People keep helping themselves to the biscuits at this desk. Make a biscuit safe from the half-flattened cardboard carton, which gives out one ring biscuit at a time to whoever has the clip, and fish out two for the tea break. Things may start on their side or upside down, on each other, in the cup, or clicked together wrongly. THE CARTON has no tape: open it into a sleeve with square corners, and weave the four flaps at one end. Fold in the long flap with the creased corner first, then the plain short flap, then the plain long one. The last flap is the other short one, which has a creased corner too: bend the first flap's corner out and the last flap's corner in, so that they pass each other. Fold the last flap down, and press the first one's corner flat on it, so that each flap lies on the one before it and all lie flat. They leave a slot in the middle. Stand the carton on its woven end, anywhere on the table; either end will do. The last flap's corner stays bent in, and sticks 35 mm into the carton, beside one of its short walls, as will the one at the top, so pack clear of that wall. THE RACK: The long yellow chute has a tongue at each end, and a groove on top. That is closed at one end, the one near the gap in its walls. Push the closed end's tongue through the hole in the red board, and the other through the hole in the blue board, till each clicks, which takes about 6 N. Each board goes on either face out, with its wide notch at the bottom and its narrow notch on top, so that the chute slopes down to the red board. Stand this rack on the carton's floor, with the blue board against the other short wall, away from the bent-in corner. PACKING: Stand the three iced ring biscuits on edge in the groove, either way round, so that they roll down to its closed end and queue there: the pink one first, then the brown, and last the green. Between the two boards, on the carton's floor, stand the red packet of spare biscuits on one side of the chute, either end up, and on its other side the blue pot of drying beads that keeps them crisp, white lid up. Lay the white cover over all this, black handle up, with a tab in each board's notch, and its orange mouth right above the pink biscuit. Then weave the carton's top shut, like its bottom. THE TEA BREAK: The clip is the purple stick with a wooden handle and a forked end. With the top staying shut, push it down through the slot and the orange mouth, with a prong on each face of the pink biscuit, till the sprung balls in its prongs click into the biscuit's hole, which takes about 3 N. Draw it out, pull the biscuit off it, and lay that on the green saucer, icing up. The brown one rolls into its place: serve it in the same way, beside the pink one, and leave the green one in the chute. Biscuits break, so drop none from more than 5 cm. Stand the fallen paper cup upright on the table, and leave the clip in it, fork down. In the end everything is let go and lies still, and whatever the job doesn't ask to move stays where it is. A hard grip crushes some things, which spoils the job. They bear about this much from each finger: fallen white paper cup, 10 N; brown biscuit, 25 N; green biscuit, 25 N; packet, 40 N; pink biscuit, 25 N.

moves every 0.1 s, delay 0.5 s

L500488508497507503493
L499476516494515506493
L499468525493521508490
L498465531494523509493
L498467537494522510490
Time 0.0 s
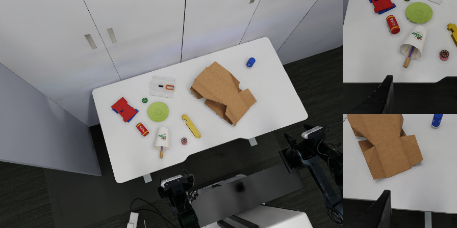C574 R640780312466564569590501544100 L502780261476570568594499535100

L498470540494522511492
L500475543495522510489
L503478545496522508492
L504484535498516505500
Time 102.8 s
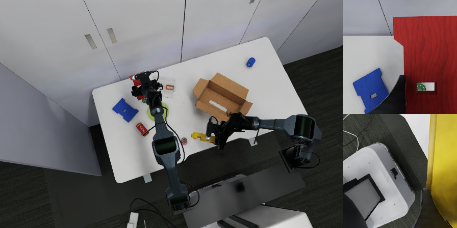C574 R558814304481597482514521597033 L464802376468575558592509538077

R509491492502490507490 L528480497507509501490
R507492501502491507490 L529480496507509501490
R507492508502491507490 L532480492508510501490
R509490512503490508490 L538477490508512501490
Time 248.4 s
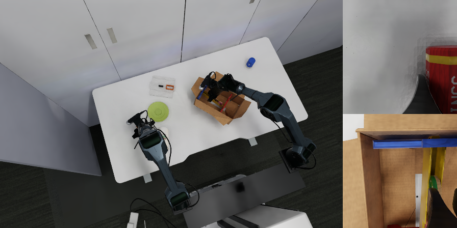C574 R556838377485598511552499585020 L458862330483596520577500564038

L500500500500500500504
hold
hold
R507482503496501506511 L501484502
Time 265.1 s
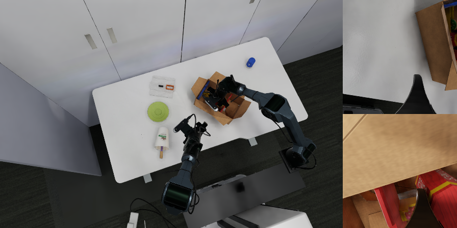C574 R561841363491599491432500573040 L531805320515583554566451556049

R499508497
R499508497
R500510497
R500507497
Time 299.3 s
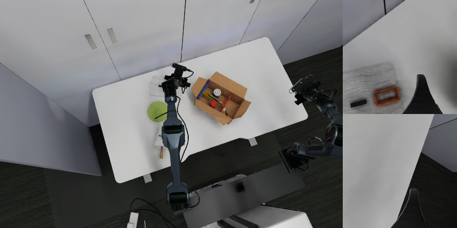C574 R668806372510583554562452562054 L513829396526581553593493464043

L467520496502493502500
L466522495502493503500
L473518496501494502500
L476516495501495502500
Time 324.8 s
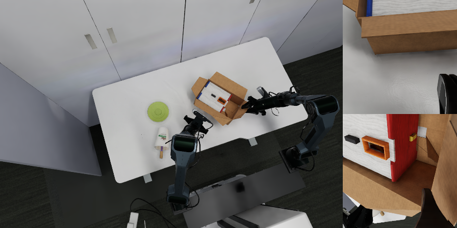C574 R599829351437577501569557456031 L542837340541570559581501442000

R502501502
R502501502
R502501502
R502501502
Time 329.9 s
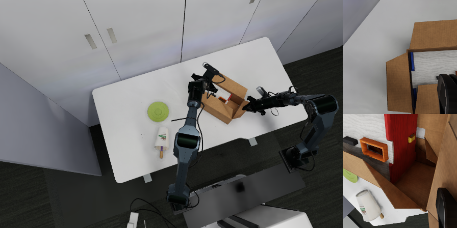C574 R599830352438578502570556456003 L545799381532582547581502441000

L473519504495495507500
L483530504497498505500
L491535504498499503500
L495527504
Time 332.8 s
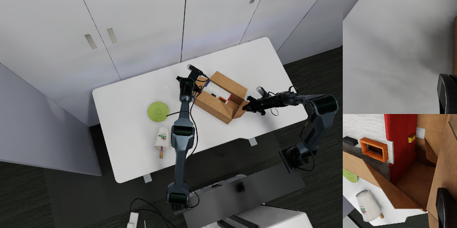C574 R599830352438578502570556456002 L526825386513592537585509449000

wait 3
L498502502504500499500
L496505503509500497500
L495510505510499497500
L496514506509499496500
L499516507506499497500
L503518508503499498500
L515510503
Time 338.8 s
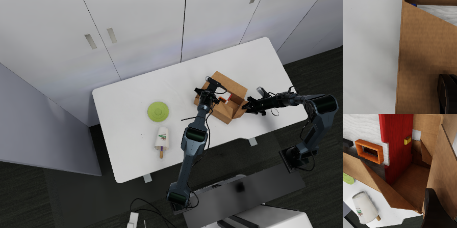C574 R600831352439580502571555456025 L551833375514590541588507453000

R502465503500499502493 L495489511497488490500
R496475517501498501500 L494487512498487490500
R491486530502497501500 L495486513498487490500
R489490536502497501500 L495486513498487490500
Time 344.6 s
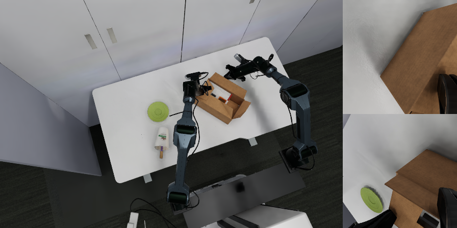C574 R574827397440580504576559472000 L544834379534591523593463507000

R487524474 L496509500
R488528473497499501500 L496509500
R491523477497498500500 L496508500
R494517481496498500500 L496509500
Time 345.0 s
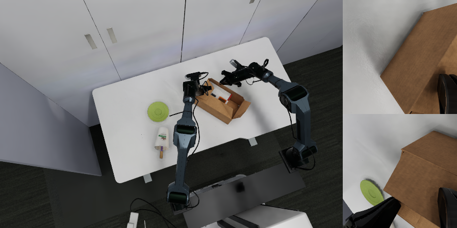C574 R568828389440580504576559472000 L544834379534591523593463507000

R502493479495497497500 L496509500
R509472477496497495500 L496509500
R518473468496496491500 L496508500
R524480465497494488500 L496508500
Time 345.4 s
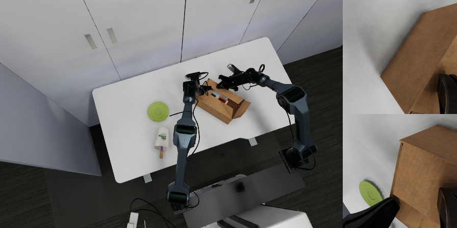C574 R564833385439579507575561473000 L544834379534591523593463507000

R524493467497494488500 L496509500
R528501467497495486500 L496509500
R530502468498495485500 L496509500
R529502469499496486500 L496509500
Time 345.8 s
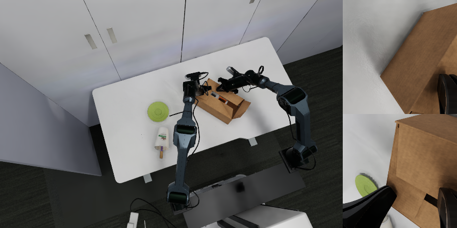C574 R565828379442581504578557473000 L544834379534591523593463507000

R521502478499497490500 L496508500
R519503482499497492500 L496509500
R517504484499497493500 L496509500
R517504484499497493500 L496508500
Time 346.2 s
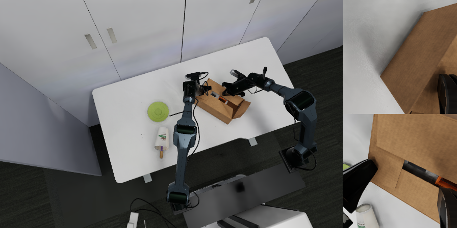C574 R572825371453588500586546477000 L544834379534591523593463507000

R515504486499498494500 L496508500
R513503488500499495500 L496509500
R511503489500499495500 L496509500
R509503491500499496500 L496509500
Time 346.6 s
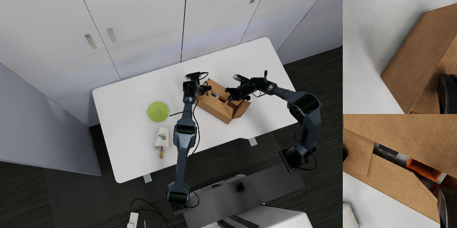C574 R580826364464593499591535480000 L544834379534591523593463507000

R509502492500499496500 L496509500
R509502493500499497500 L496508500
R508502494 L496509500
R506501496 L496509500
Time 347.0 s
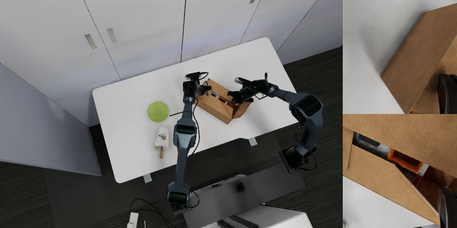C574 R584827360469595498594530482000 L544834379534591523593463507000

R504501497 L496509500
R503500498 L496509500
R503500498 L496509500
R503501498 L496509500
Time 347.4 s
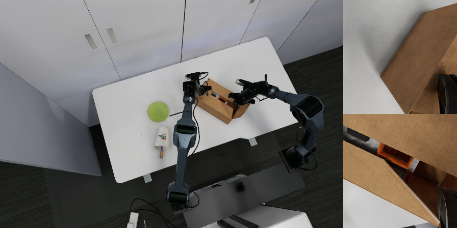C574 R586827358472596498595527483000 L544834379534591523593463507000

R503501498 L496509500
R502501499 L496508500
L496509500
L496509500
L496508500
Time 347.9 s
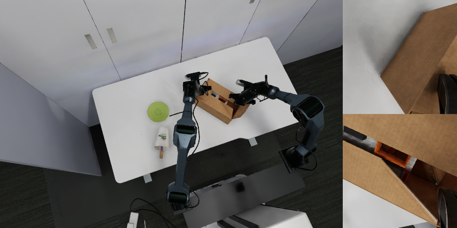C574 R586827358473596498595526483000 L544834379534591523593463507000

L496508500
L496509500
L496509500
R498507498 L496509500
R495514496 L496508500
R494519496 L496509500
R493523495 L496509500
R489512490 L496509500
R485501484498500499500 L496509500
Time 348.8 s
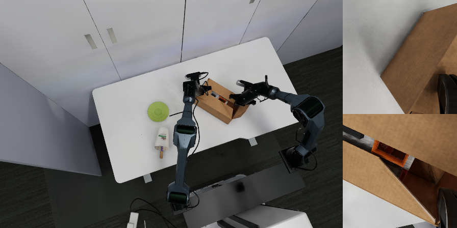C574 R587828357473596498595526483000 L544834379534591523593463507000

R480495481 L496508500
R478493481 L496509500
R484472485 L496509500
R490452490 L496508500
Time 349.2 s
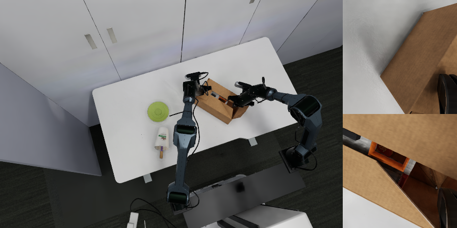C574 R586832357474596499595526485000 L544834379534591523593463507000

R498455491499493499500 L496508500
R502468491501487498500 L497508500
R505487488502481496500 L497508500
R505496487502477495500 L496508500
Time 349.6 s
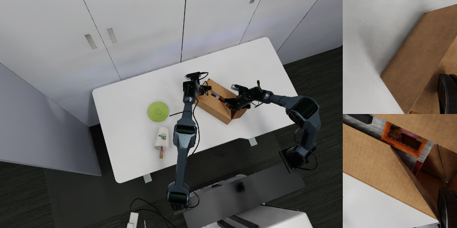C574 R580830353474597499595526483000 L543834379534591523593463507000

R505499487503476495500 L496508500
R506500486502475496500 L497508500
R506500487502474496500 L497508500
R507501486502474495500 L496508500
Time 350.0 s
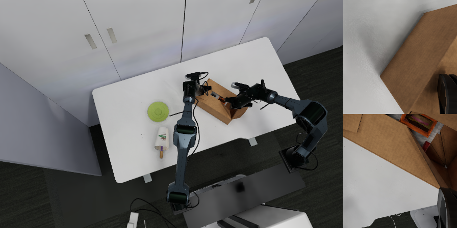C574 R579818350475597498596525491000 L544834379534591523593463507000

R508502486502474495500 L496508500
R508502486502475495500 L497508500
R509501486501475495500 L497508500
R509501487501474495500 L496508500
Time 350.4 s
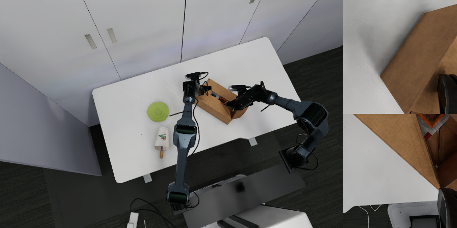C574 R580817347479598496596521520000 L544834379534591523593463507000

R509501487501474495500 L496508500
R509501487501474496500 L497508500
R509501487500474496500 L497508500
R509500488500474495500 L496508500
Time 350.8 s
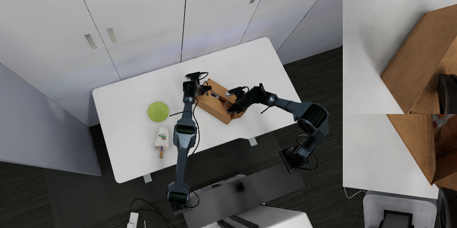C574 R582817343485599494587516546000 L544834379534591523593463507000

R509500488500475495500 L496508500
R510500488500475495500 L497508500
R510500489500475495500 L497508500
R510500489500474495500 L496508500
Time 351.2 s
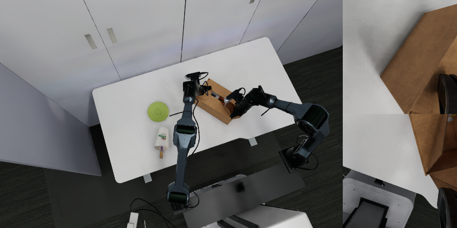C574 R584818341489599493573513567000 L544834379534591523593463507000

R511500489499474495500 L496508500
R511500490499474495500 L497508500
R511499490498475495500 L497508500
R511499490498475495500 L496508500
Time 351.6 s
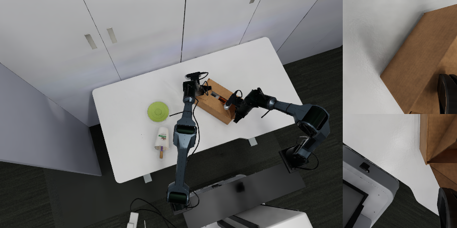C574 R587818338495600492553509584000 L544834379534591523593463507000

R511499490498475495500 L497508500
R512499490498474495500 L496508500
R509513492498480496500 L496508500
R507527494498486497500 L497508500
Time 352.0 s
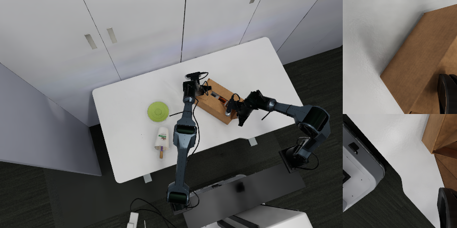C574 R589817336501600493527507596000 L544834379534591523593463507000

R505534495499492498500 L497508500
R503537496499496499500 L496508500
R501525497 L496508500
R500514498 L497508500
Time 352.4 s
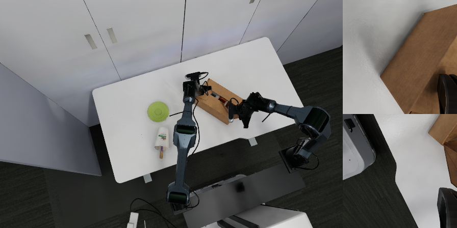C574 R592817333506600493501507600000 L544834379534591523593463507000

R498505509 L497508500
R498503519 L496508500
R492499525 L496508500
R488496526 L497508500
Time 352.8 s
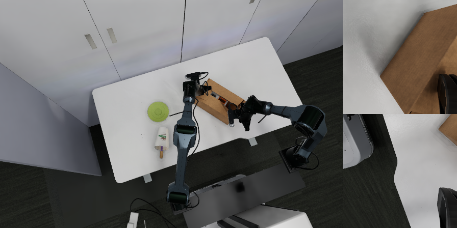C574 R594826332509599492493508599000 L544834379534591523593463507000

R491500527 L497508500
R495505528499500497500 L496508500
R500494520499501498500 L497508500
R503480512499501500500 L497508500
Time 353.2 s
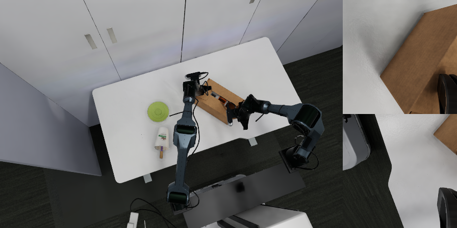C574 R592828337507600493491507599000 L544834379534591523593463507000

R506479512502500504500 L496508500
R506482513504500508500 L496508500
R505489513504500509500 L497508500
R504493512504500508500 L497508500
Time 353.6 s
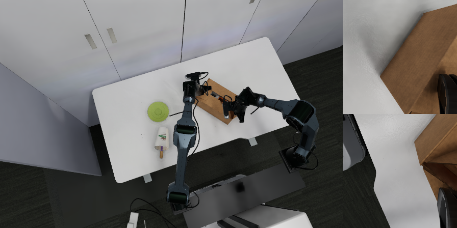C574 R588828345508599493492508599000 L544834379534591523593463507000

R503495510503501507500 L496508500
R503496508502501506500 L496508500
R503497507502501506500 L497508500
R502497506502501506500 L497508500
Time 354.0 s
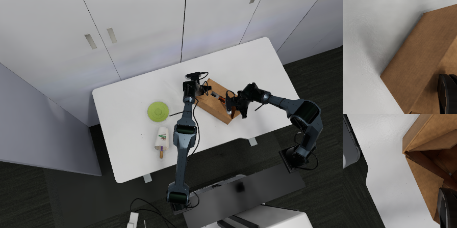C574 R590821349503600497491503600000 L544834379534591523593463507000

R502496507503501506500 L496508500
R501497506502501505500 L497508499
R500498503501501503500 L496508499
L496508499
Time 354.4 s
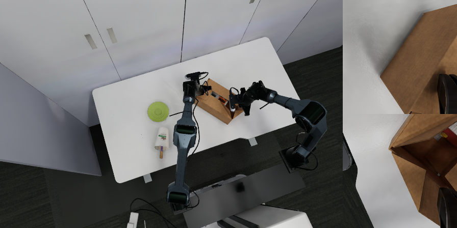C574 R592820352497600501490499600000 L544834379534591523593463507000

L496508500
L496508500
L497508499
L497508499
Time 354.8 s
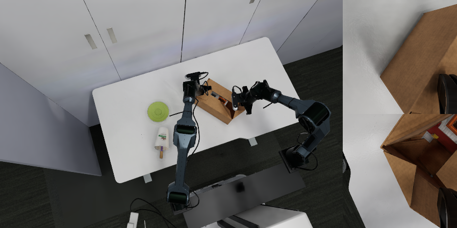C574 R592819355491600504490495599000 L544834379534591523593463507000

L496508499
L496508499
L496508499
L496508499
L496508499
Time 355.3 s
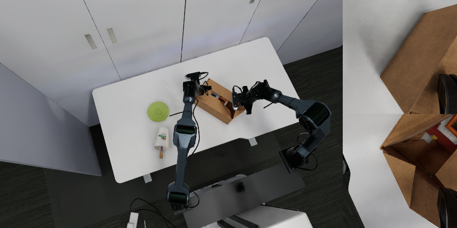C574 R592819354491599504491495599000 L544834379534591523593463507000

L496508499
L496508499
R514496495499504498500 L496508499
R527492489497507495500 L496508499
R533490486497508494500 L496508499
R536495483496509492500 L496508499
R539501482496510491500 L496508499
R528518487497507493500 L496508499
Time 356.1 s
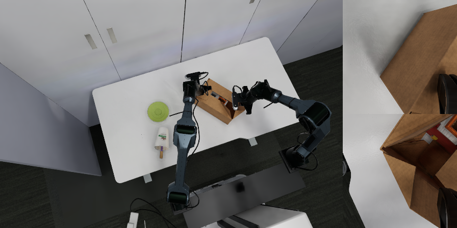C574 R593819354490599504492495600000 L544834379534591523593463507000

R516532494499504496500 L497508499
R507526499 L497508499
R502525502 L496508499
R502524502 L496508500
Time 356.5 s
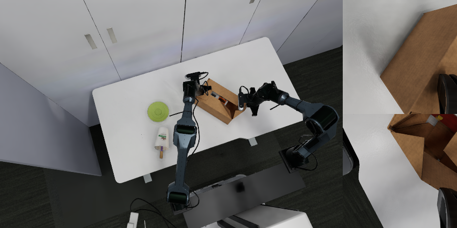C574 R603816350495600502502498600000 L544834379534591523593463507000

R493517506 L496508499
R483508511499499498500 L496508499
R475500516 L497508499
R471497518 L496508499
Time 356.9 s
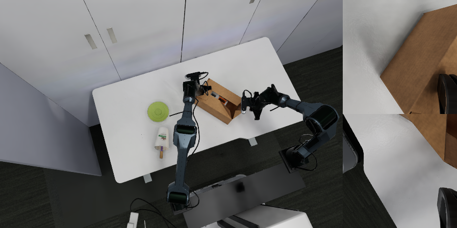C574 R607823348498600501506499600000 L544834379534591523593463507000

R473502516 L496508500
R473506516 L496508499
R475514516 L496508499
R476519516 L497508499
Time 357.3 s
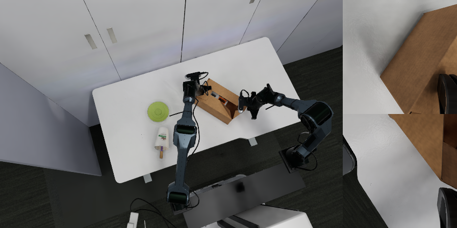C574 R602827352497600502506498600000 L544834379534591523593463507000

R478524513 L497508499
R479527512 L496508499
R486520507 L496508499
R491512504 L496508500
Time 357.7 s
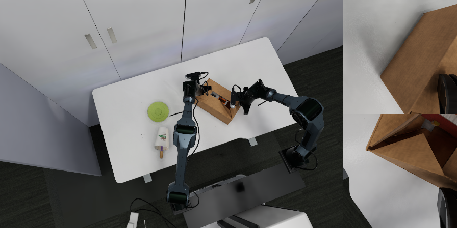C574 R594828357498600501506499600000 L544834379534591523593463507000

R485486492501498500500 L496508499
R477465482501496499500 L496508499
R471455472500495499500 L496508499
R470453467500495499500 L496508499
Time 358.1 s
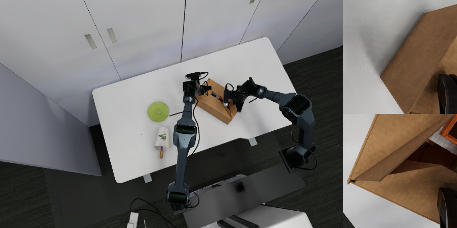C574 R588835361499600499506501600000 L544834379534591523593463507000

R472477467500496498500 L497508499
R473500469500496498500 L496508499
R475513472500496498500 L496508499
R486524484500497498500 L496508499
